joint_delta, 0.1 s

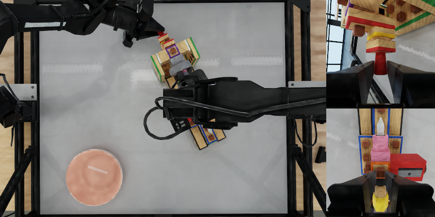R joints -1 107 91 -74 -2 64, 0 -107 142, -3 -1 -100, -42 91 1, 13. L joints 42 123 65 19 43 -78, 238 6 81, -14 -89 -44, -21 46 -87, 18. Camera -5 -6 716, 1 1 -100, -1 -100 -1

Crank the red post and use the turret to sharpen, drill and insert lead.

R506494493509518510487 L500503507496506503482
